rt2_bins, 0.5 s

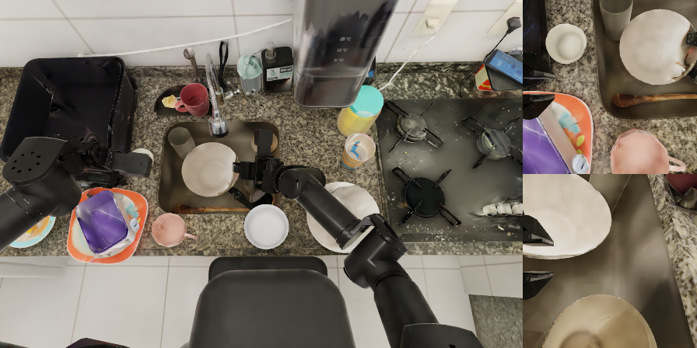R 518 101 62, 41 53 -75, 18 -85 -50, 29. L 407 387 270, 6 0 -100, -99 10 -6, 17. Camera 150 -1 1048, 33 3 -94, 1 -100 -2

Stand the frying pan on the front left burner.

0 132 133 120 128 128 128 203 128 128 128 128 128 128 211
